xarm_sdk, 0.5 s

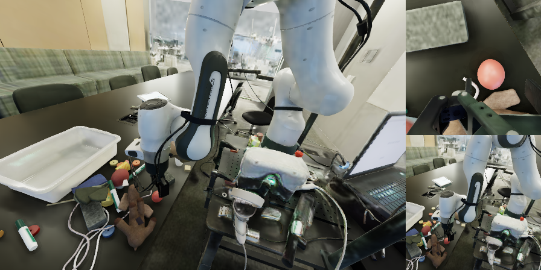R 396 241 75, -1 0 -100, -79 61 1, 64. Camera 193 562 563, 17 -84 -52, -95 -28 15
arm.set_servo_cartesian([396.2, 240.7, 75.1, 179.4, -0.2, -127.8])
arm.set_gripper_position(646)

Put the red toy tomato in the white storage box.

arm.set_servo_cartesian([398.2, 237.8, 58.3, 180.1, -0.5, -129.0])
arm.set_gripper_position(650)
